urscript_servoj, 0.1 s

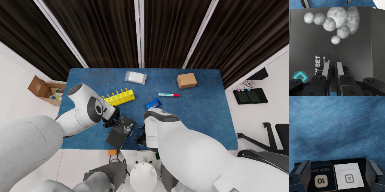R joints 39 10 0 -155 120 150 -10, 289 42 43, 9 63 -77, -93 33 16, 59. L joints -22 -5 18 -156 -31 136 94, 340 164 113, -19 -38 -90, -89 45 0, 7. Camera 190 2 876, 39 2 -92, 5 -100 0
servoj([0.6872, 0.1758, -0.0043, -2.7031, 2.1029, 2.6152, -0.1694]) # right
rq_move(77) # right
servoj([-0.3808, -0.0947, 0.3217, -2.7265, -0.5480, 2.3753, 1.6338]) # left
rq_move(235) # left

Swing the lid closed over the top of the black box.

servoj([0.6927, 0.1673, -0.0038, -2.6899, 2.1088, 2.6467, -0.1659]) # right
servoj([-0.3690, -0.1994, 0.2694, -2.7775, -0.3606, 2.4424, 1.4338]) # left
rq_move(241) # left
